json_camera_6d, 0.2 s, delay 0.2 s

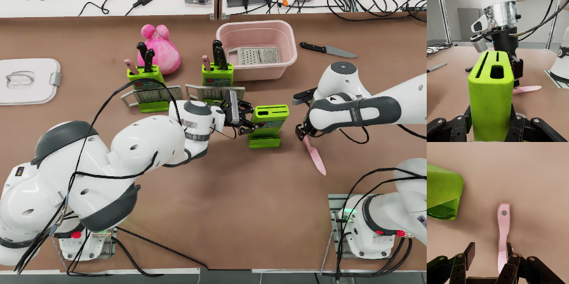R 376 -24 1017, 1 54 84, 92 -33 20, 50. L 177 -88 976, 94 3 33, 8 94 -32, 49. Camera 1035, -1 -32 -95
{"right": {"position": [0.376, -0.024, 1.017], "rotation": [-0.381, -0.777, 0.501, 0.925, -0.327, 0.196], "gripper": 0.050}, "left": {"position": [0.177, -0.088, 0.976], "rotation": [0.323, -0.328, -0.888, 0.081, 0.944, -0.320], "gripper": 0.049}}

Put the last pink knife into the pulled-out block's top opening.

{"right": {"position": [0.394, -0.032, 1.048], "rotation": [-0.384, -0.782, 0.491, 0.919, -0.377, 0.117], "gripper": 0.049}, "left": {"position": [0.177, -0.088, 0.976], "rotation": [0.323, -0.328, -0.888, 0.081, 0.944, -0.320], "gripper": 0.009}}
